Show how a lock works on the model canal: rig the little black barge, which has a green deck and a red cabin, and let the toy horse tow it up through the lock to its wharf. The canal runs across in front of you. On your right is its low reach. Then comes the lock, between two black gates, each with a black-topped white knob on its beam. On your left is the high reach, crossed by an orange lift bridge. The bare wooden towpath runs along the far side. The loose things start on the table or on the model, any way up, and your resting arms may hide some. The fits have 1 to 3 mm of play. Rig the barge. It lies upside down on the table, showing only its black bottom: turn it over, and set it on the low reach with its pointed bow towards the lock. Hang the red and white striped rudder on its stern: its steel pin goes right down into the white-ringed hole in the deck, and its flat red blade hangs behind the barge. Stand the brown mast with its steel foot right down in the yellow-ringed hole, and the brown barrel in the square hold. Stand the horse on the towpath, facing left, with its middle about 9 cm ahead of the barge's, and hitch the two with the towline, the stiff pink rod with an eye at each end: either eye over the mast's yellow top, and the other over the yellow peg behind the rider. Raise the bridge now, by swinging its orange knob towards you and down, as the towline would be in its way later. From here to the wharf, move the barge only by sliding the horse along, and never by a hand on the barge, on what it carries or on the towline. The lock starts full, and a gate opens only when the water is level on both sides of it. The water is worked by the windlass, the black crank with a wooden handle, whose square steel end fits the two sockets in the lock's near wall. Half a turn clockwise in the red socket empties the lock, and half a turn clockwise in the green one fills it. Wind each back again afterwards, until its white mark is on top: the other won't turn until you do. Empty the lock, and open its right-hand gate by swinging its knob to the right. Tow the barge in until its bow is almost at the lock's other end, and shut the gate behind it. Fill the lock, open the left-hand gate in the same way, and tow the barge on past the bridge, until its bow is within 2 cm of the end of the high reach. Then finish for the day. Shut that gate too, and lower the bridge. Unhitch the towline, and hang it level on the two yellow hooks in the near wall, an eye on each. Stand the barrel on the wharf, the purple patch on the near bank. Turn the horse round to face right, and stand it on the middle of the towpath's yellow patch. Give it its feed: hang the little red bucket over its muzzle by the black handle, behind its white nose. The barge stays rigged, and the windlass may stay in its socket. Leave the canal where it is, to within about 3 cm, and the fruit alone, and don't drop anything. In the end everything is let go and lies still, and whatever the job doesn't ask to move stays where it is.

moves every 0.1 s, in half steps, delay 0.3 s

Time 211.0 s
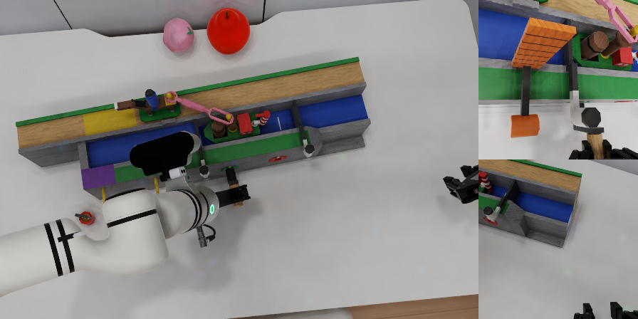C576 R586691296482594530585500552028e637604232 L500713293533591526590462520016e426620252

L523524498499500506490
L517528497499502506490
L511530496497502506490
L505532497497500506490
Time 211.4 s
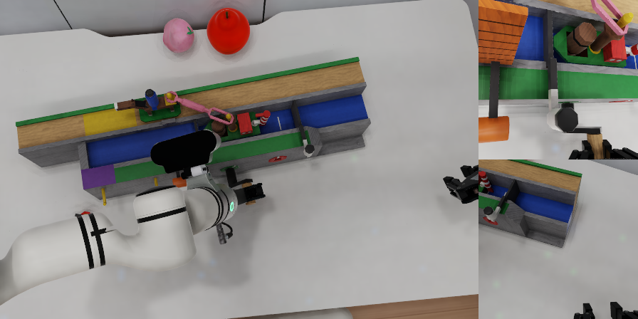C576 R586691296482594530585500552028e637604232 L505716294530592526591465520016e433622255

L499532494
L491530492499500506490
L485530491497500506490
L480526490497500506490
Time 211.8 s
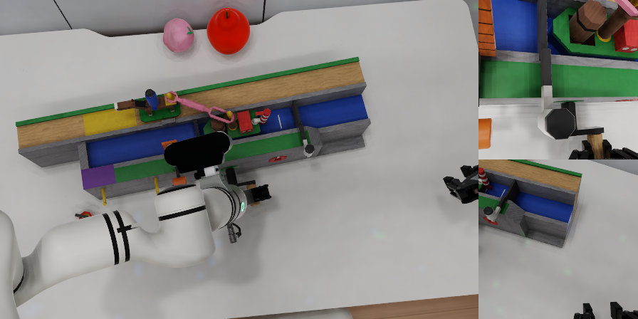C576 R586691296482594530585500552028e637604232 L507723294526593525593468520016e438625256

L476522489497500506490
L478516490
L477512492
L477510492497498506490
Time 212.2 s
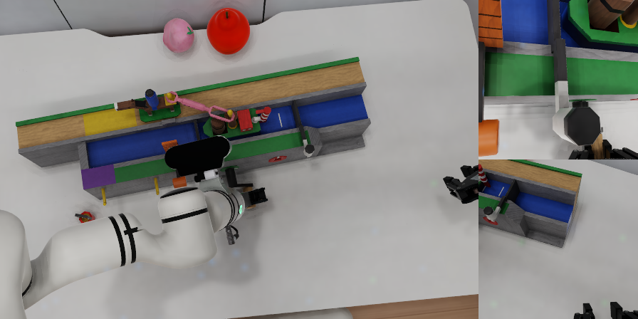C576 R586691296482594530585500552028e637604232 L505727294524594525594471519016e439627256

L473510491497498506490
L475510491497498506490
L477508492
L479504492499498504490
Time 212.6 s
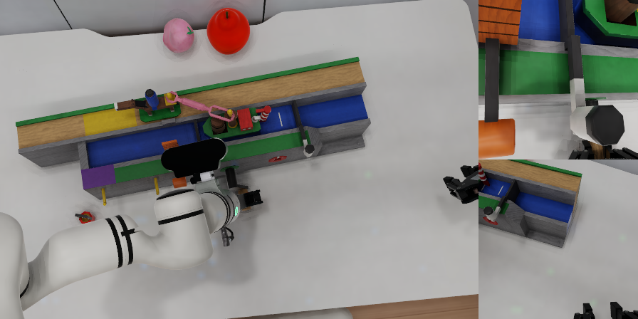C576 R586691296482594530585500552028e637604232 L502728293523594524594473519016e438627255

L481502494
L491502496
L496502497
hold
